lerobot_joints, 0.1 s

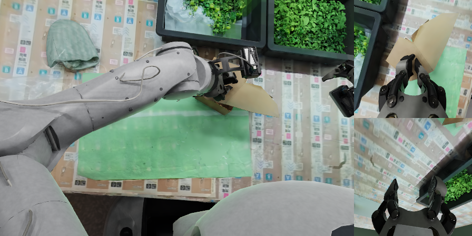R joints 38 -30 -59 -100 -82 -56 -10, 351 -331 160, -10 17 -98, 86 52 1, 84. L joints 32 -60 -9 -93 40 -18 -34, 371 -49 120, 12 -67 -74, -99 -16 -1, 0. Camera 151 203 861, 18 -15 -97, -3 -99 15
{"right_j1.pos": 38.3, "right_j2.pos": -29.7, "right_j3.pos": -59.2, "right_j4.pos": -100.0, "right_j5.pos": -81.5, "right_j6.pos": -56.1, "right_j7.pos": -10.3, "right_grip.pos": 70, "left_j1.pos": 31.8, "left_j2.pos": -59.5, "left_j3.pos": -8.6, "left_j4.pos": -92.9, "left_j5.pos": 40.2, "left_j6.pos": -17.9, "left_j7.pos": -33.9, "left_grip.pos": 0}

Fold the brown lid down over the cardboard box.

{"right_j1.pos": 38.3, "right_j2.pos": -29.7, "right_j3.pos": -59.2, "right_j4.pos": -100.0, "right_j5.pos": -81.5, "right_j6.pos": -56.1, "right_j7.pos": -10.3, "right_grip.pos": 70, "left_j1.pos": 32.6, "left_j2.pos": -62.1, "left_j3.pos": -8.8, "left_j4.pos": -91.5, "left_j5.pos": 41.0, "left_j6.pos": -17.0, "left_j7.pos": -36.5, "left_grip.pos": 0}
